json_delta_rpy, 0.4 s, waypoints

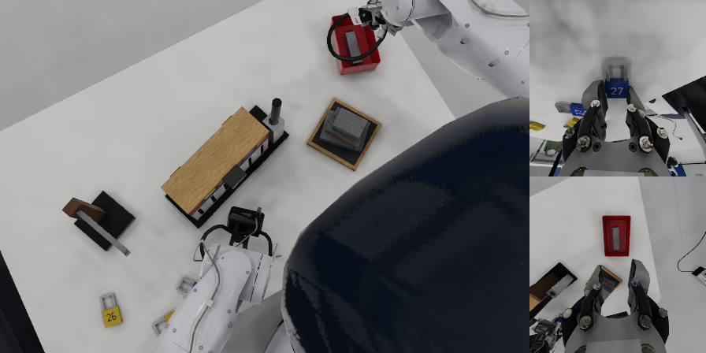R 529 -348 207, 32 -13 -94, -40 -92 -1, 42. L 280 112 12, 0 1 -100, -72 -70 -1, 32. Camera 260 71 1023, 16 -10 -98, -54 -84 0

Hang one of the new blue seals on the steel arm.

{"right": {"position": {"x": -0.1, "y": -0.1, "z": -0.2}, "rotation": {"roll": 0.0, "pitch": -0.1, "yaw": 0.0}, "grip": 0.39}, "left": {"position": {"x": 0.6, "y": 1.3, "z": 8.8}, "rotation": {"roll": -0.5, "pitch": -1.4, "yaw": 0.7}, "grip": 0.00}}
